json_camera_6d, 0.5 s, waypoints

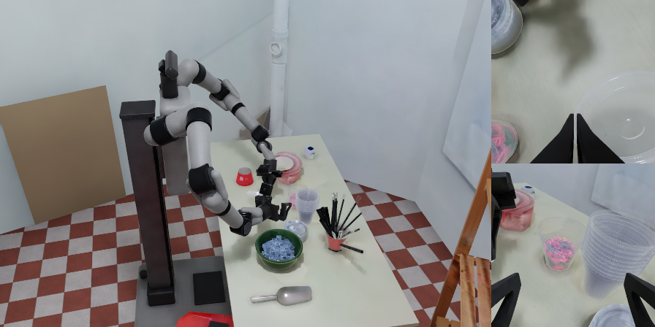R 134 152 1831, 63 -29 72, 78 21 -59, 89. L 96 118 1965, -6 100 -6, -95 -4 31, 3. Camera 1285, 0 -83 -56
{"right": {"position": [0.134, 0.152, 1.831], "rotation": [-0.018, -0.933, -0.359, 0.780, 0.212, -0.589], "gripper": 0.089}, "left": {"position": [0.096, 0.118, 1.965], "rotation": [-0.303, -0.075, -0.950, -0.951, -0.039, 0.307], "gripper": 0.003}}

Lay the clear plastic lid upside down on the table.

{"right": {"position": [0.156, 0.169, 1.825], "rotation": [0.157, -0.911, -0.381, 0.647, 0.387, -0.657], "gripper": 0.090}, "left": {"position": [0.094, 0.127, 1.972], "rotation": [-0.406, 0.139, -0.903, -0.912, -0.131, 0.389], "gripper": 0.000}}
